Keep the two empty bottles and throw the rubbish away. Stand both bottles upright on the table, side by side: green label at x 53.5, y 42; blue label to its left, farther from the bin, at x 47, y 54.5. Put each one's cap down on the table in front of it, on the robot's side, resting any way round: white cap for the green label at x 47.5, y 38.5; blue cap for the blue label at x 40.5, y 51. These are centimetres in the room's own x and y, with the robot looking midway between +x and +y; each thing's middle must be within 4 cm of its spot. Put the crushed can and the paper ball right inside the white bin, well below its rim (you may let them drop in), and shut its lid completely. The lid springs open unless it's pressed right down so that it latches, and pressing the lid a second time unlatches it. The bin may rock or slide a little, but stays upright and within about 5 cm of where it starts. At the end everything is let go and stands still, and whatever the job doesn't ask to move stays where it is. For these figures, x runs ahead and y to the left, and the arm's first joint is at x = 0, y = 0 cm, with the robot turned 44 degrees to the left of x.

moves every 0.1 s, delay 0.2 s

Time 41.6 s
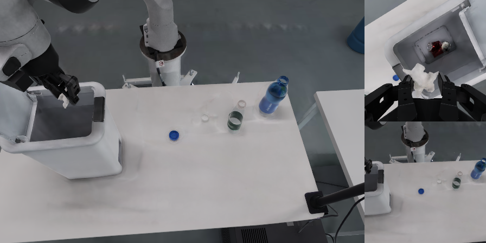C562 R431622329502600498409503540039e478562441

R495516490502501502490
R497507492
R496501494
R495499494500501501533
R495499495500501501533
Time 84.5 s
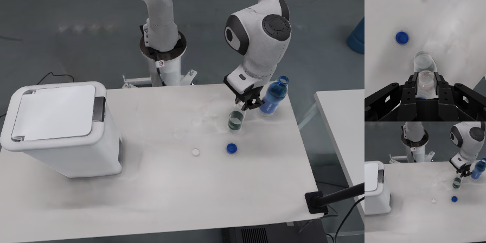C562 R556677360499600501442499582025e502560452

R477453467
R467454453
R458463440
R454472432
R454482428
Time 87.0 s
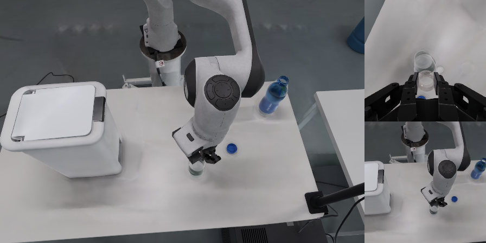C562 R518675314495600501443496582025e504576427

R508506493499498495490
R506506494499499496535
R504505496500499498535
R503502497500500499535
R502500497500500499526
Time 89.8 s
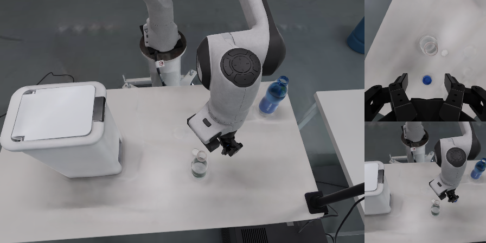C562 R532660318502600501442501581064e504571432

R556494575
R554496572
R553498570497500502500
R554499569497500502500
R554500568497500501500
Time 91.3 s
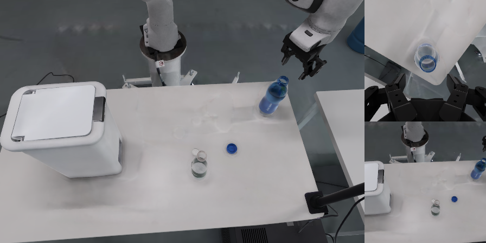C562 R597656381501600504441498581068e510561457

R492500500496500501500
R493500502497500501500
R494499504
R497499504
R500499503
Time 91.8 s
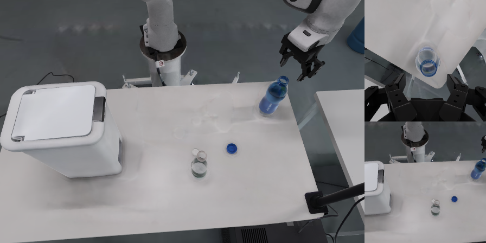C562 R595656380500600501442499581068e509561457

R502500502
R502501501
R502501499
R501501498
R501501498
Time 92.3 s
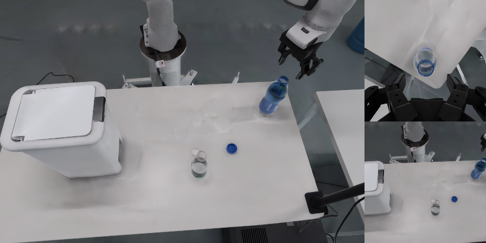C562 R594656381500600500442500581068e508560458

R501501498
R501501498
R501501498
R501501498
R501501498
R501501498
R501501498
R501501498
R501501498
R501500498
R501499498
R501499498
R501499498
hold
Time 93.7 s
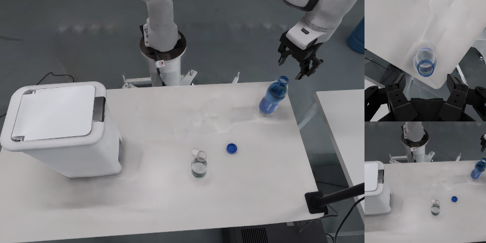C562 R595656381500600500442500581068e508560458

hold
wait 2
R499512501
R498523501
R498533501
R498540501
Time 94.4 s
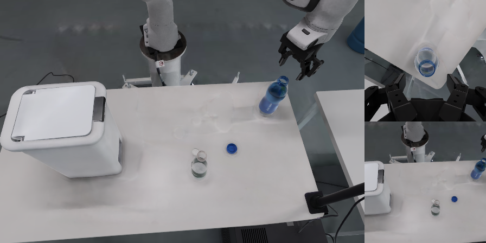C562 R595657381499600500442500581068e509561458

R497534503
R497524504
R498512504
R498504505
R498500505
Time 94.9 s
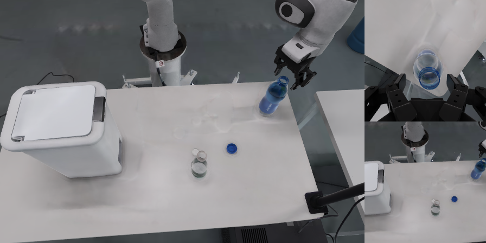C562 R595669380498600499442499581068e513563455

R498500505
R498500505
R498500505
R498500506501500498460
R498499506501500498460
R498498506501500498460
R499497506501500498460
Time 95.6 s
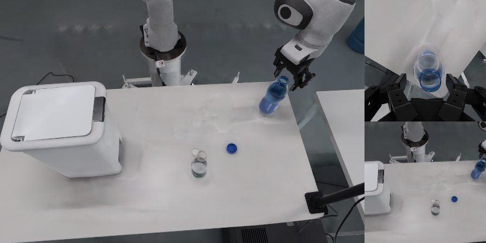C562 R595670379498600499442500582058e513563455

R500497504501500498465
R501498503501500499469
R501499501501500500469
R501501499501500500469
hold
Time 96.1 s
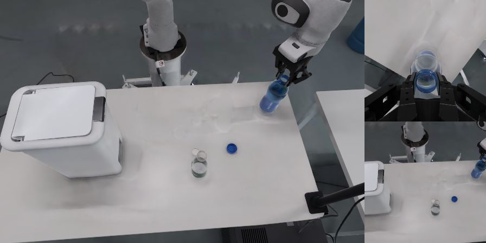C562 R594669381500600500442500582031e511562456

R501501499
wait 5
R501501498
R501501498
R502501498
R502500498
R502500498
R501500498
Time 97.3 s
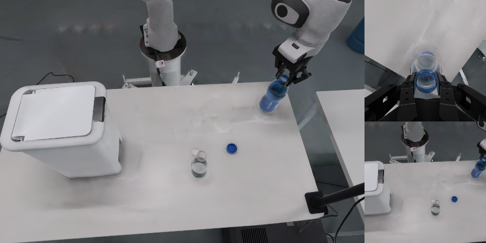C562 R594669381500600500442500582031e512562456

hold
hold
hold
hold
R499490500
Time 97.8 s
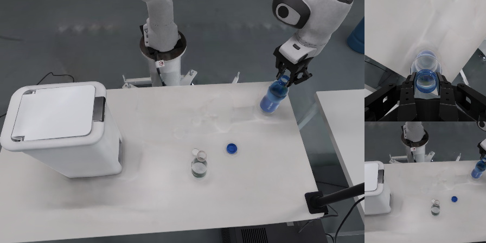C562 R595669381500600500442500582031e512562456

R499480500
R496463494
R491449488
R480445472
R470446458
R460457443
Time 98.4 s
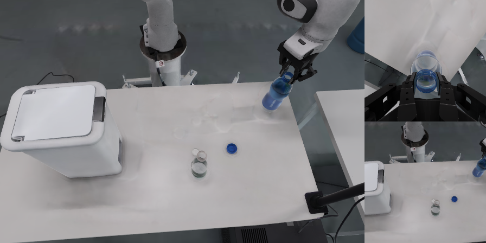C562 R595661379499600501442499582031e511562455

R455469433
R454481429
R457489426
R460497425
R462501423
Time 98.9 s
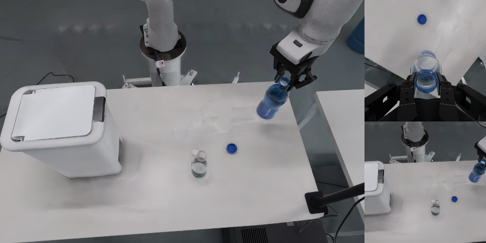C562 R579646357501600501442500582031e507562451

R463507423
R463510422
R467519428
R470527434
R480538451
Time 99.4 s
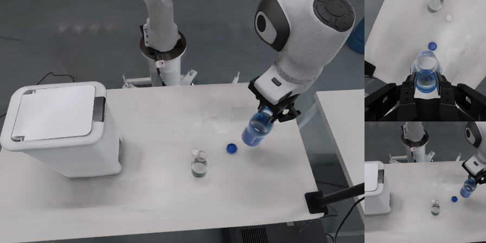C562 R562647330501600501442500582031e510570438

R488545465
R496541480
R501533488
R503521493
R502512495
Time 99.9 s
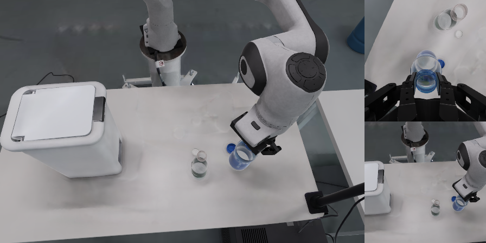C562 R554662315500600503442498582031e512581426

R502507496
R501506497
R500506498
R500507498
R500505499
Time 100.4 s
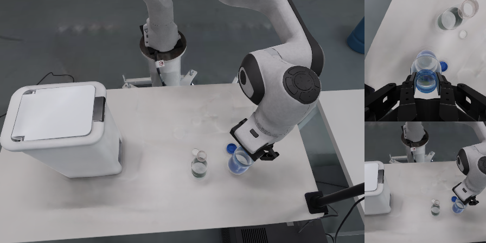C562 R555668314499600502442498581031e514584424

R500503499
hold
hold
hold
hold
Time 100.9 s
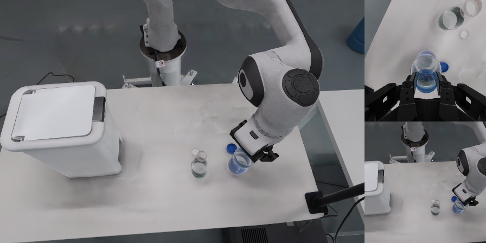C562 R555669314499600502442498581031e514584424

R499500501498500500537
R499500502499500500537
R499499503499500500537e495494502
R499497504500499500527e495494502
R498496504500500500515
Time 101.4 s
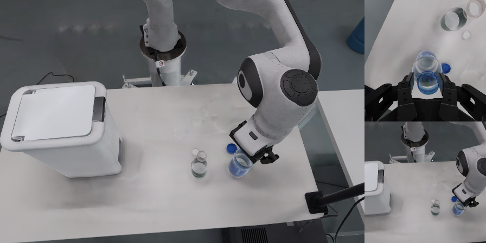C562 R555670313500600500442500582047e514584424

R495496502
R494498499
R495500498
R497502498
R499502498
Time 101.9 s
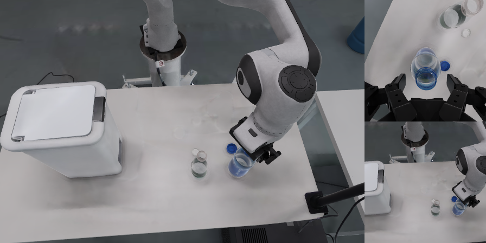C562 R556668314501600501442500581068e513583425

R500502499
R501501498
R501501498
R501501498
R500501498
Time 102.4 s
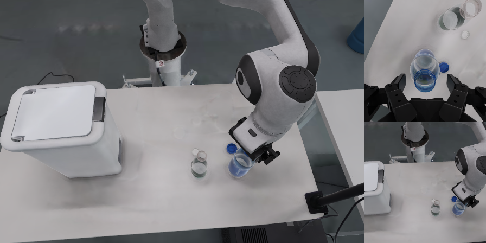C562 R555669314500600500442500581068e513583424

hold
hold
hold
hold
hold
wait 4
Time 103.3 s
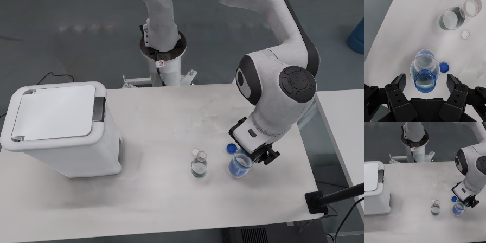C562 R555669314500600500442500582068e513583424

hold
R500491499
R500483499
R500467500
R500453502
R499448504
R499447505
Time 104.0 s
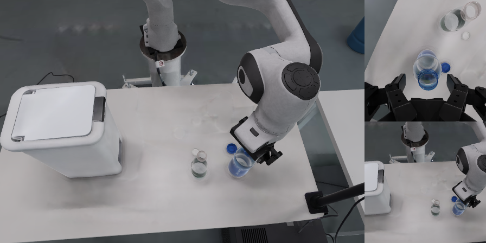C562 R555665313500600499442501581068e512583424

R498463506
R497479506
R497492506
R497499507
R498499507
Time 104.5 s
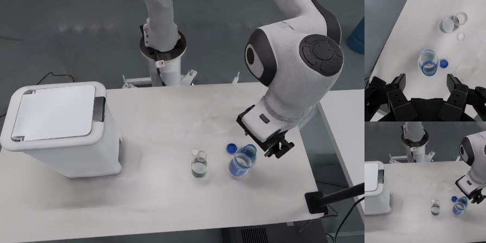C562 R556650312500600498442502582068e511581425

R498499506
R499498504
R499498503
R500498502
R500498502
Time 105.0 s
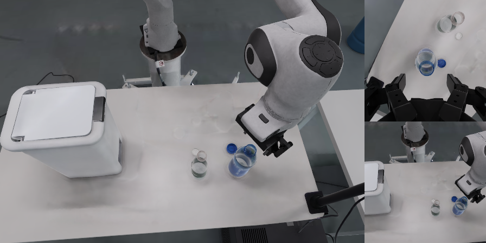C562 R555651313500600500442500582068e511581425

R500498502
R500499502
hold
hold
R500502501
R500501501
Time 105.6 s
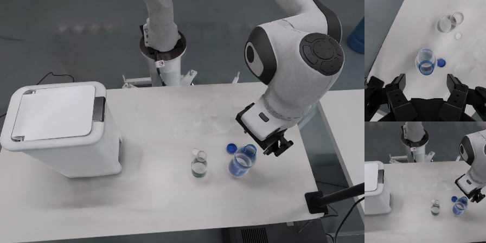C562 R555650313500600500442500582068e511581425

hold
hold
hold
hold
hold
hold
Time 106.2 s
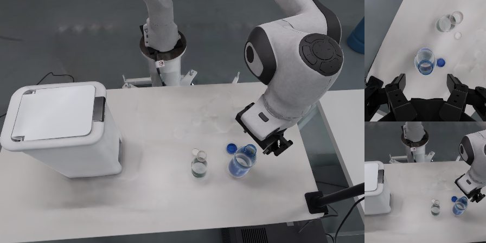C562 R555650314500600500442499582068e511581425

hold
hold
hold
hold
hold
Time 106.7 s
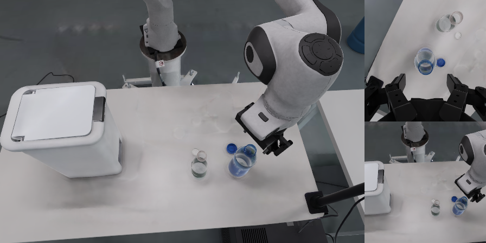C562 R555650314500600500442500582068e511581425

hold
hold
hold
hold
hold
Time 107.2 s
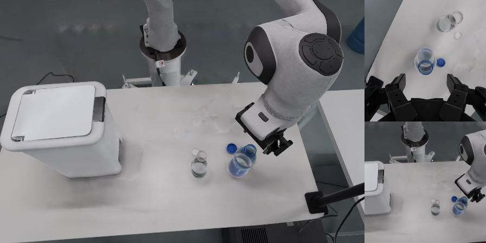C562 R555650314500600500442500582068e511581425

done
